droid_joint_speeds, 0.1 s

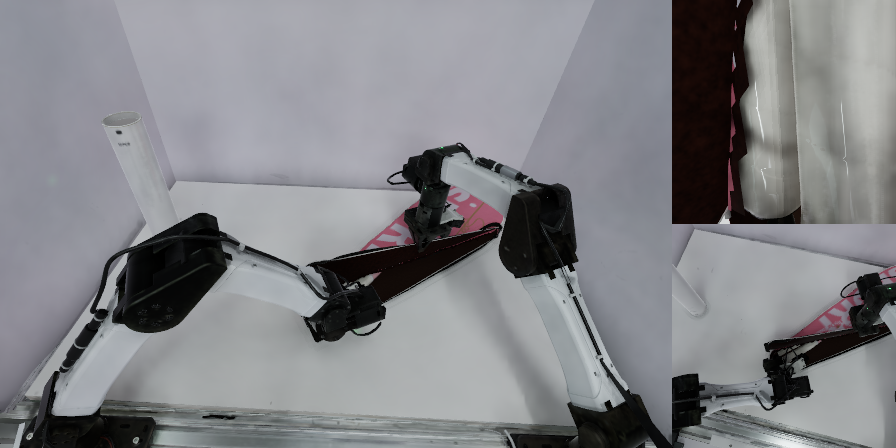R joints 24 145 135 -81 0 88, 442 -198 65, -1 0 -100, 90 44 -1, 2. L joints -67 131 88 -43 -46 -8, 284 58 23, 68 24 -69, -56 -43 -71, 0. Camera -174 7 670, 75 1 -66, 3 -100 2

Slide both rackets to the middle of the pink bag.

[0.00, 0.00, 0.00, 0.00, 0.00, 0.00, 1.00, -0.06, 0.04, 0.07, -0.08, -0.01, -0.08, 1.00]
